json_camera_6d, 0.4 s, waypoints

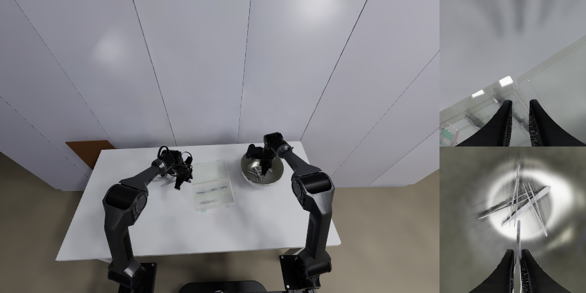R 219 102 949, 3 58 82, 35 -77 53, 6. L -148 157 936, 21 56 80, 29 -82 49, 13. Camera 913, -1 -62 -78
{"right": {"position": [0.219, 0.102, 0.949], "rotation": [-0.936, -0.269, 0.228, 0.351, -0.772, 0.530], "gripper": 0.006}, "left": {"position": [-0.148, 0.157, 0.936], "rotation": [-0.933, -0.132, 0.336, 0.293, -0.819, 0.493], "gripper": 0.013}}

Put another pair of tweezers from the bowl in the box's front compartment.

{"right": {"position": [0.191, 0.095, 0.921], "rotation": [-0.783, -0.540, 0.309, 0.622, -0.655, 0.430], "gripper": 0.000}, "left": {"position": [-0.171, 0.144, 0.943], "rotation": [-0.865, -0.304, 0.399, 0.470, -0.769, 0.433], "gripper": 0.012}}
